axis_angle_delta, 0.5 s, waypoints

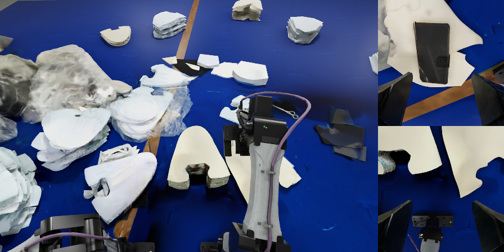R 274 -233 313, 45 -1 -89, 0 -100 0, 87. L -85 446 155, 23 26 -94, 74 -67 -1, 86. Camera -49 -56 873, 62 1 -78, 0 -100 -1

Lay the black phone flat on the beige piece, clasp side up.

right position: 0.0 0.0 0.0
left position: 0.0 -0.1 -0.2; rotation: -0.79 -0.33 -0.52 1.0; gripper: 8.7
